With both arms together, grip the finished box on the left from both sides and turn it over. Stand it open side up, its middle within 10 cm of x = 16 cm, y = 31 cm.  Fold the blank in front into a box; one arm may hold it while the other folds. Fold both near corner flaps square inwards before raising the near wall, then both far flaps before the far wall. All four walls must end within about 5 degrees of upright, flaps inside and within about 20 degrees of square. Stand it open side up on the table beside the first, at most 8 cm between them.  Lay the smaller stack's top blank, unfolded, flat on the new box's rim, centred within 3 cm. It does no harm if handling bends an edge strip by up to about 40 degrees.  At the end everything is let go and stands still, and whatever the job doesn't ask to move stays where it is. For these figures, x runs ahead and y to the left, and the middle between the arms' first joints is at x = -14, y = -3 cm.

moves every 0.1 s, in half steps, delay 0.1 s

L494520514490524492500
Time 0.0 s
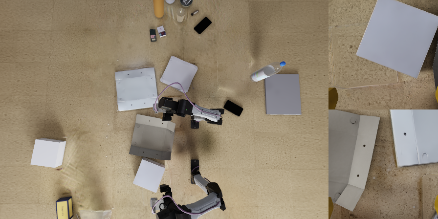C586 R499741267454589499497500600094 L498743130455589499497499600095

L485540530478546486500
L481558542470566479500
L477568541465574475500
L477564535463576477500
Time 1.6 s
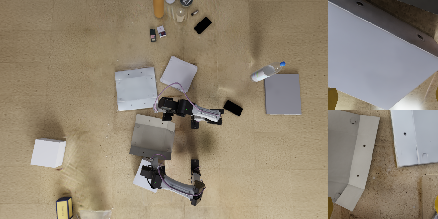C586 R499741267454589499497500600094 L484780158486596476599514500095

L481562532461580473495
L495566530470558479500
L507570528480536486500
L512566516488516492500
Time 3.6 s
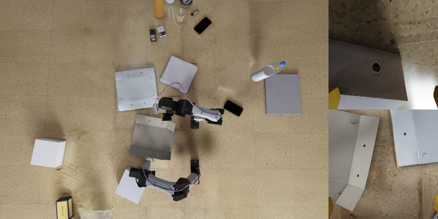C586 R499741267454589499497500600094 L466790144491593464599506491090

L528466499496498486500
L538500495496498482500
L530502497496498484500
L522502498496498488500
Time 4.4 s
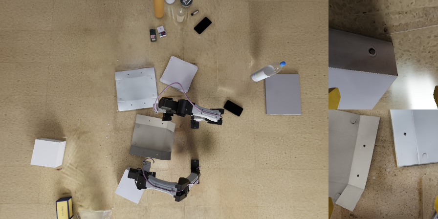C586 R499741267454589499497500600094 L469785143497593463600500492090

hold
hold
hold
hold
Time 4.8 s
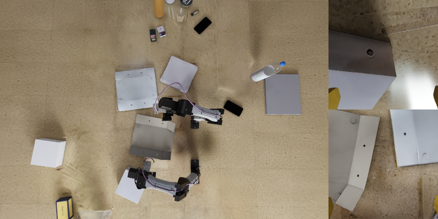C586 R499741267454589499497500600094 L470786143497593463600499491090

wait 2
L464492493518482512500
L428486488535464523500
L402482486551450531500
L400484480559442531500
L406492488563442529500
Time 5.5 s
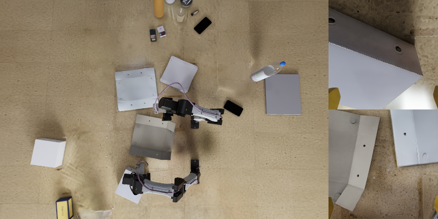C586 R499741267454589499497500600094 L455782140488597478598515512090

L404496500567442530500
L402500504569442530500
L398502504571442532500
L396506500571442534500
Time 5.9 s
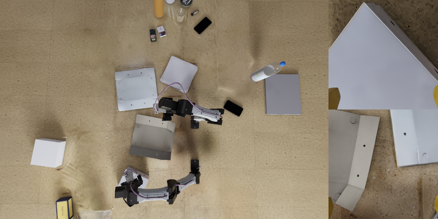C586 R499741267454589499497500600094 L440782137476597501586521546090

L388506499571442536500
L376508497571440542500
L366506495569440546500
L362508491569440548500
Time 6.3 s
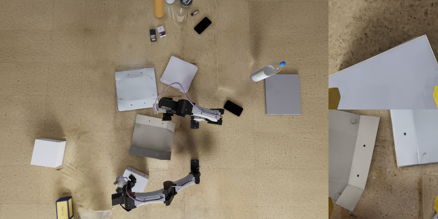C586 R499741267454589499497500600094 L426786135459589519565514575090

L358510489569440550500
L378528497551458539500
L402542506533476529500
L430542508519490522500
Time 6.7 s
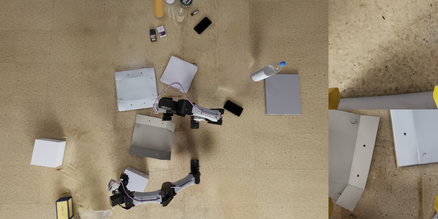C586 R499741267454589499497500600094 L410794134442577526542501591090

L452534507512496520500
L488508488508492518500
L519504476506488512500
L549502463504482504500
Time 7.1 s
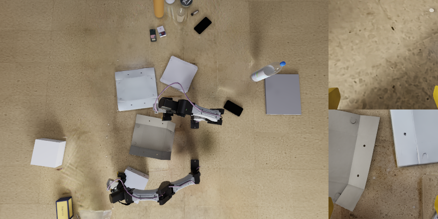C586 R499741267454589499497500600094 L406797135434571526538501592090

L561504455502480502500
L565506443504476500500
L567508436504474498500
L568510432504472498500
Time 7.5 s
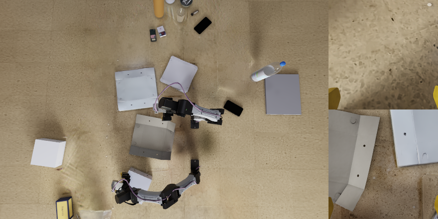C586 R499741267454589499497500600094 L415796131431569523532501595090

L570510432502470496500
L574514432502468494500
L578516432502468494500
L580516432504468494500
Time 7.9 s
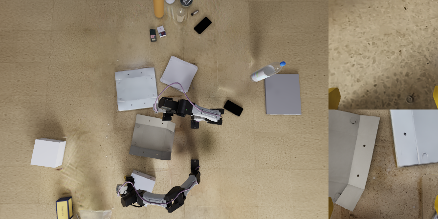C586 R499741267454589499497500600094 L424795124428568515522502598090

L582518432504468494500
L551508447504476492500
L525498463504482492500
L509462476504488492500
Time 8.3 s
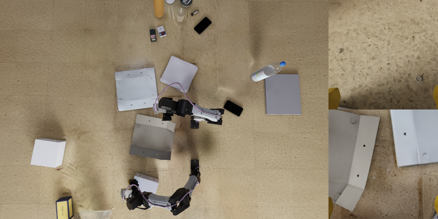C586 R499741267454589499497500600094 L431795118427568508513501599090

L506426480504490494500
L502428484502494498500
L502442486
L506464488500496506500
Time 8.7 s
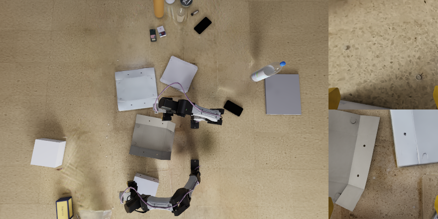C586 R499741267454589499497500600094 L431790117432573507509499600090

L504466486498496508500
L498462486498498512500
L496460486498498512500
L496460488498498512500
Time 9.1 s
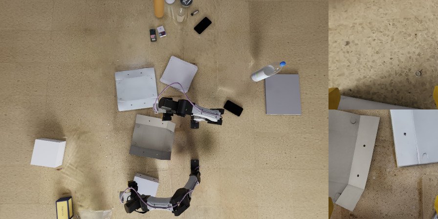C586 R499741267454589499497500600094 L432790117433574507508498600090

L496466494498500510500
L494478498498500508500
L496494502
L498506502
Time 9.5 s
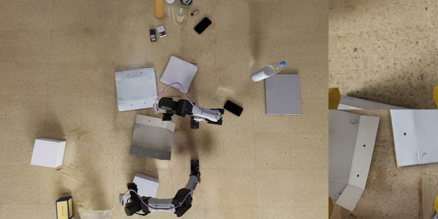C586 R499741267454589499497500600094 L431784115429570505507500600090

L500508502
L500506502
L500506502
L500506502
L500506502
L500504502
L500504502
L500504502
L500504502
L500504502
L500504502
L500504502
L500504500
hold
R487516438502480510500 L517488456520518510475
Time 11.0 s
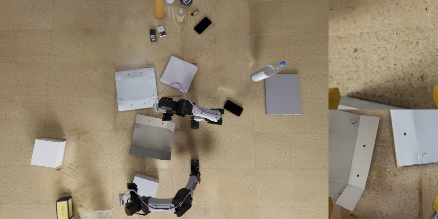C586 R499741267454589499497500600094 L431785115429570505507500600090

R473532375506460520500 L534472415540534521475
R464542327505444530494 L549464379553546529467
R452532323505444540494 L553462375557552533479
R440526331503450546494 L544484415549554529480
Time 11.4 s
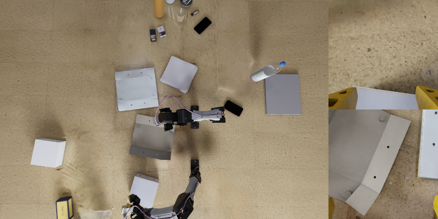C586 R498751242451586486466496594089 L438780092423558525518483597046

R432522326503450548500 L545506447543552525490
R428520322501450548500 L543534465532542515494
R426520318501448548500 L545550461522530508500
R426526314501446548494 L534538479516520504500
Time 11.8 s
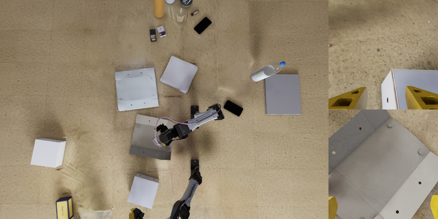C586 R491759213444577470440487579087 L442784079424546546537472589036

R430526310501442548494 L526520497512514502500
R434522306499440548494 L514502514508510504500
R436518305499438548500 L506494516506508504500
R443514301497436548495 L502494514506506504500
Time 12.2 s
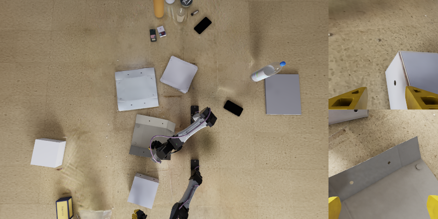C586 R484770185445571456421473555078 L446787076425545549538470587036

R443502295495434550500 L502496514506506504500
R448500305491442546500 L502496510506506502500
R456508317491450540500 L502498508504504500500
R464524341491466528500 L500500504
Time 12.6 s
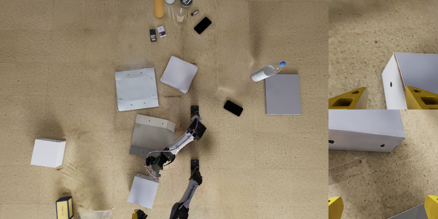C586 R476778156449562441414458530075 L446785078426543551541469586036

R469540359492480520500 L498506502
R480524408492488514500 L498508500
R489504450494494510500 L498508500
R491482478494498508500 L498504500
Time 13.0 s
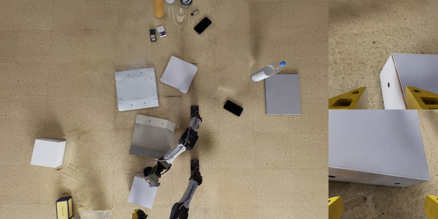C586 R474787140452560436414455522075 L446786078426543552541468585036

R488470484492500508500
R488474486492500508500
R490480488494500506500
R492484490496500506500
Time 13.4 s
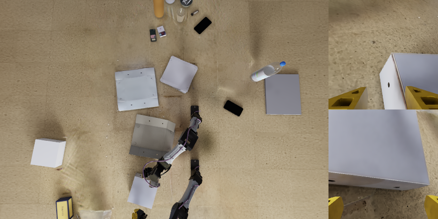C586 R473785139451558435415453523075 L446786078426543552542468585036

R494490492
R498502496
R502508498
R502510500
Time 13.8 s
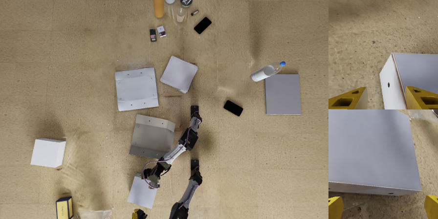C586 R472782138450555433416452524075 L446786078426543552542468585036

R502510500
R502508500
R502506500
R502504500
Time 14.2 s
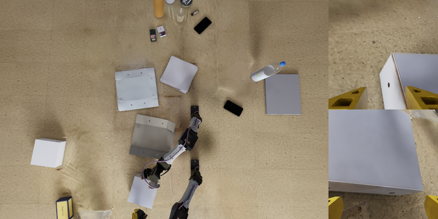C586 R472783138450556434415452524075 L446786078426543552542468585036

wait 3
R504524500 L496522486
R504548500 L495544476
R504574500 L493572468
R504596498 L497588466
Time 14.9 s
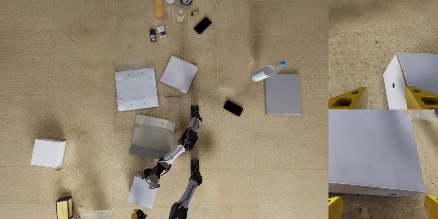C586 R472787137450555433416452523075 L444791077426543552542468585036

R500596494 L501588476
R498586490 L504580480
R496562486 L508560490496498506500
R494546484 L512554498
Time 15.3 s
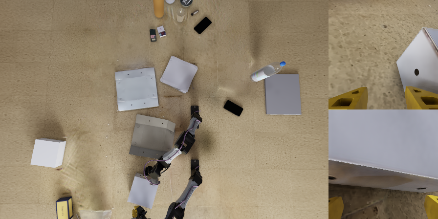C586 R472803136451558435415453522075 L443804075427543553542467585036

R496524490 L512538498
R496508494 L506510494
R496494498 L502496490
R496490498 L506498494
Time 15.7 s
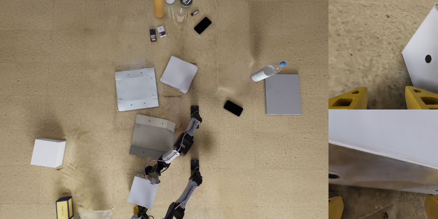C586 R472807135451557434415452522075 L444809075426543552542469585036

R496494490 L512498504
R492496482 L516500516
R497480468492498502500 L515498534508502496500
R503468462486494504500 L511488544512504494500
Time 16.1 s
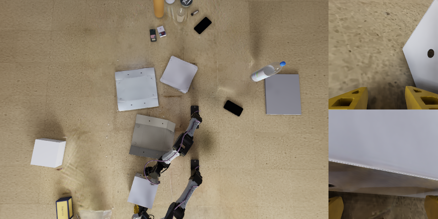C586 R471806132450555433416451523075 L445811077426542552543469585036

R511458464484492504500 L513490546518506490500
R513444458478490505500 L513490556522508489500
R515424458478486505500 L517470556524506489500
R515404458478482507500 L521450558526504489500
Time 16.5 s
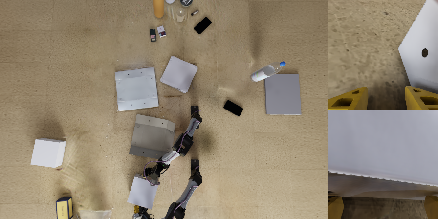C586 R471805132449555433416451523075 L445811077426542552542469585035

R523378465466472495500 L535420561528500491500
R531350471454462485500 L543390563530498495500
R544336479437456459500 L554372569530498497500
R558326481423454436500 L558368571530500501500
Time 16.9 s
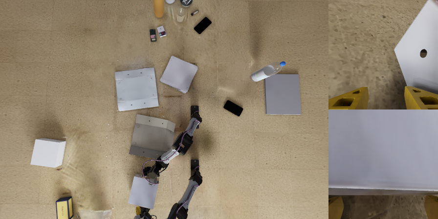C586 R471802135460556428410462521075 L451801078423542549536466587035

R559346473433462450500 L546408567528504501500
R551368467449470473500 L531450563528508499500
R541386465462480493500 L517484558528510495500
R535392465468482503500 L515496558528510493500
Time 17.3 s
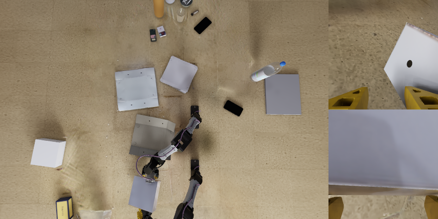C586 R474796135478550416403490520075 L455790078421539547535466588035

R531394467470482509500 L513494558528510495500
R529394467470482511500 L513494558526510495500
R529394467472482513500 L513494560526512495500
R527392469472482513500 L511492560524512495500
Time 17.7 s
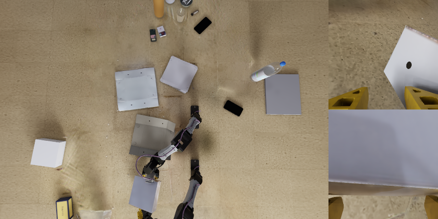C586 R474796135479550416402492520075 L455791078421540547534465587035

R527394469472482515500 L511492560524512497500
R544380479456480483500 L536466567526508497500
R560366491441478453500 L562442573528504499500
R576352502428482426500 L586420580530500501500
R572338504422490416500 L592402578528500505500
